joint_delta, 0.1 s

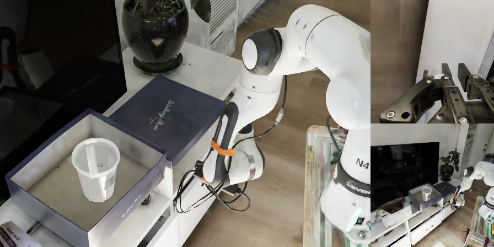R joints -55 94 10 -94 -4 203 45, 372 -321 260, 29 -10 -95, 95 -12 30, 17. Camera 218 695 1490, 16 -72 -68, -98 -22 0

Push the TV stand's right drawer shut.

R493373489330566499531541
